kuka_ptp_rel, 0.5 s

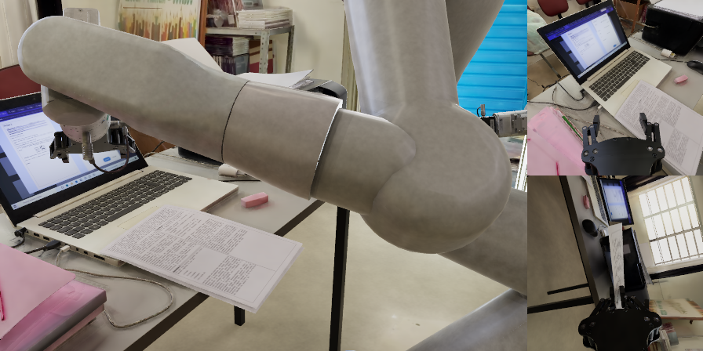R joints -78 18 28 -90 -91 -46 -69, 62 -352 120, 90 42 -14, 22 -15 96, 9. L joints 29 40 -41 -110 -18 28 -69, 346 373 218, 64 -53 -56, -65 -76 -1, 71. Camera -229 812 443, 51 -78 -36, -84 -55 0

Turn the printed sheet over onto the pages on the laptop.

R: PTP_REL {A1 -9.38, A2 16.62, A3 2.30, A4 -15.74, A5 37.62, A6 -18.07, A7 32.17}
R: GRIP(0.0)
L: PTP_REL {A1 3.49, A2 13.25, A3 4.64, A4 -0.51, A5 -10.68, A6 -6.84, A7 -1.91}
